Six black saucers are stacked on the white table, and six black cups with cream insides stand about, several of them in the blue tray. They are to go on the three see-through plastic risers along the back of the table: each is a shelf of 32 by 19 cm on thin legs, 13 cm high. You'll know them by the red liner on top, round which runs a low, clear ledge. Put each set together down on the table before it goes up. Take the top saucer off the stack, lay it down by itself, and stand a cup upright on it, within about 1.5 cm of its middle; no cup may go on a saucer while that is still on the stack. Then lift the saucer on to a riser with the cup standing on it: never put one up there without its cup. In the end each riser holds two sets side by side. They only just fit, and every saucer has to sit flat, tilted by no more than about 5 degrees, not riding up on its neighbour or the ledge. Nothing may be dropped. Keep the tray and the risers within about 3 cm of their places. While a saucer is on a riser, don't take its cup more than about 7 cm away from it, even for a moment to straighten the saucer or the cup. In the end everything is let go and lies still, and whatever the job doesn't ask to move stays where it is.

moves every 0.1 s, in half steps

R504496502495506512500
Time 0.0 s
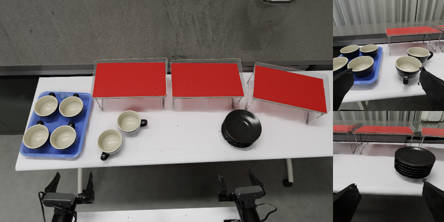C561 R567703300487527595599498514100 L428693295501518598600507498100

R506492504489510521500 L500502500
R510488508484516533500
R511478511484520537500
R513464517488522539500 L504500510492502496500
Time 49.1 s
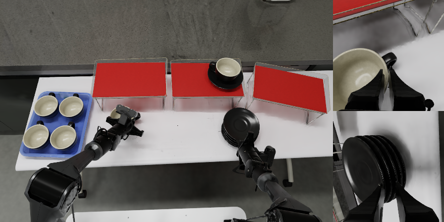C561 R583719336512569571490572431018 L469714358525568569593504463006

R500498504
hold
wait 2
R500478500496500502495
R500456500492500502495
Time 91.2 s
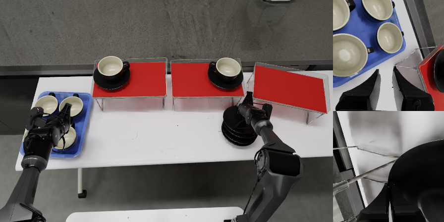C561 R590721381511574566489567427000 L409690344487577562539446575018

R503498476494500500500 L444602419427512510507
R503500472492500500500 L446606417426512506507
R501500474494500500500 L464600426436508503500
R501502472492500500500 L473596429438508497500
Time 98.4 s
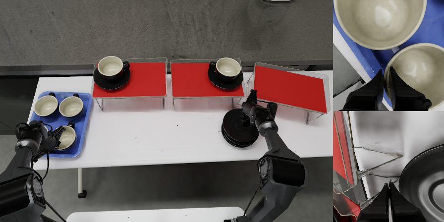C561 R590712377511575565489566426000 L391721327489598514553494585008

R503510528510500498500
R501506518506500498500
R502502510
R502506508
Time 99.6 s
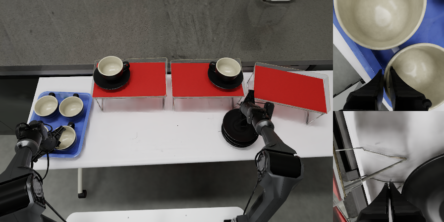C561 R591718382512572568489569428000 L391721327489598514553494585008

R500504502
hold
R500504500
R500504500
hold
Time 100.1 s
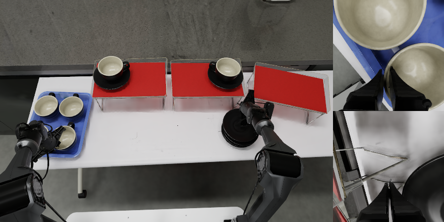C561 R591718382512572568489569429000 L391721327489598514553494585008

hold
R500504498
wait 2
R500508496
R500512492
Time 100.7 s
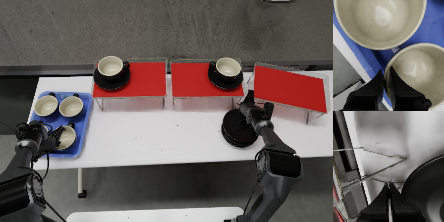C561 R591718382512572568489569429000 L391721327489598514553494585008

R499512488
R499512486498498502500
R499508484496498502500
R497502484
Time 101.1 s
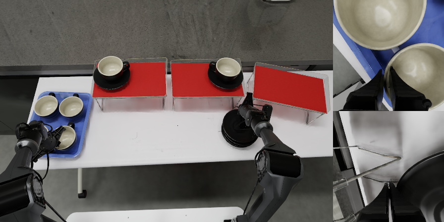C561 R590721380511573568490568428000 L391721327489598514553494585008

R499502480494502502500
R501502478494502502500
R501500482494502502500
R499502480494502502500
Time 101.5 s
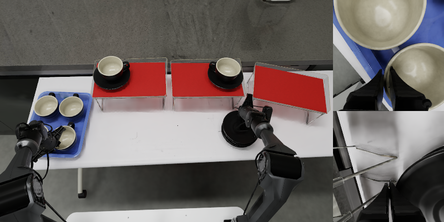C561 R590721378511574567490568427000 L391721327489598514553494585008

R499506476492502502500
R499506478492502502500
R499504482494500502500
R499506486494500502500
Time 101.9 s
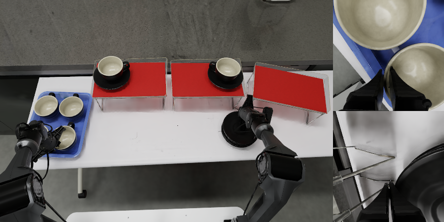C561 R590721377511574566490567427000 L391721327489598514553494585008

R499506488494500502500
R501506488494502502500
R501506488494502502500
R500506490494502504500
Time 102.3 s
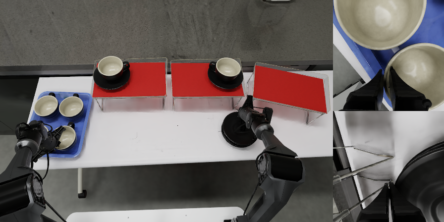C561 R589721376511575565490566426000 L391721327489598514553494585008

R500504492
R502502494
R502502498
hold
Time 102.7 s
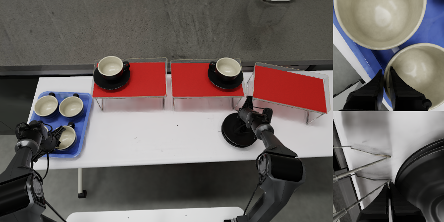C561 R589721375510576564489565425000 L391721327489598514553494585008

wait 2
R502480500
R502458502
R498436490500500500514
R495420482502500498506
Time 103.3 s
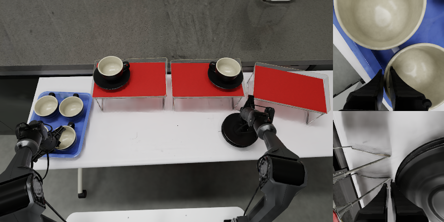C561 R589717373510578562488563423005 L391721327489598514553494585008

R490432457
R485452439
R481472431500498498505
R480486427498496500507
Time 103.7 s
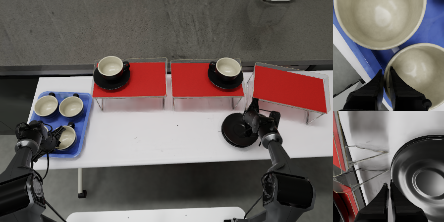C561 R588708362511577562488563424005 L391721327489598514553494585008

R480490425498496500506
R478496425
R478500425502498500500
R478502423504498498500
